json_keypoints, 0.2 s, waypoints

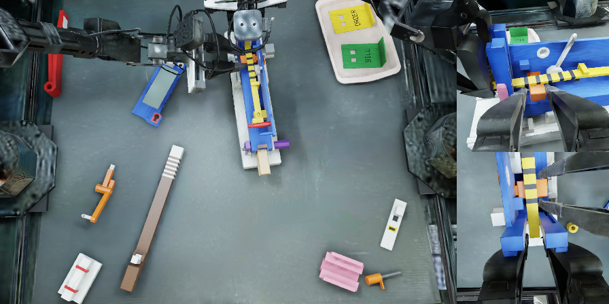R 246 -40 104, -21 -3 -98, -2 100 -3, 12. L 190 -27 94, 1 -97 -25, -100 0 -3, 17. Camera -199 8 874, 24 0 -97, -4 -100 -1
{"right": {"points": [271.9, -36.7, 221.3, 246.6, -56.2, 104.6, 246.0, -24.6, 103.7]}, "left": {"points": [189.1, 88.8, 123.3, 171.3, -27.5, 93.1, 208.5, -27.5, 94.3]}}

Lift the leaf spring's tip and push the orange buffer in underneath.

{"right": {"points": [263.8, -31.4, 223.3, 238.3, -40.7, 106.0, 237.4, -20.8, 106.3]}, "left": {"points": [186.4, 88.0, 123.7, 166.1, -28.0, 92.2, 209.5, -27.8, 93.4]}}
